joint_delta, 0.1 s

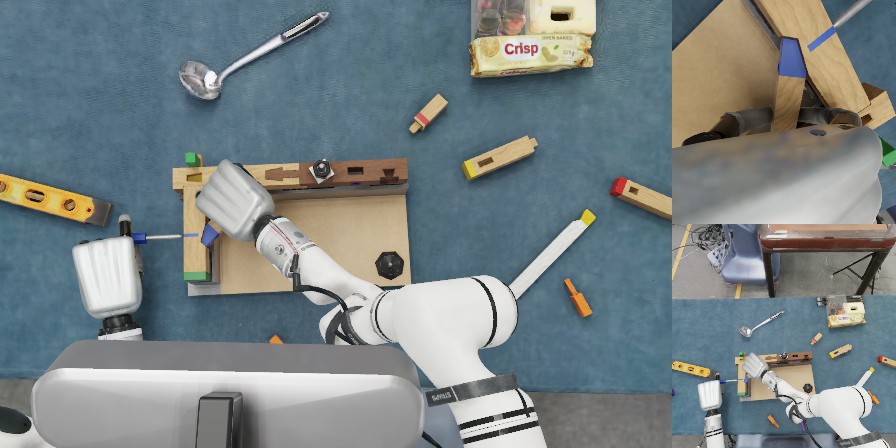R joints 97 -105 -4 -75 -27 50 -40, 410 113 85, 6 11 -99, 56 82 13, 23, tips 4 99 116, -9 120 146, -17 78 93, -35 75 87, -51 83 81. L joints -25 -116 5 -76 57 110 50, 364 262 88, 61 -10 -79, 79 12 60, 15, tips -3 91 114, 19 109 147, 18 81 75, 34 84 74, 51 87 68. Camera 226 -42 1136, 15 0 -99, 0 -100 0

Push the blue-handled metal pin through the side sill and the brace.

R500500500500500500500477i500500500m500500500r500500500l500500500 L502481493519500505499485t500500500i500500500m500500500r500500500l500500500
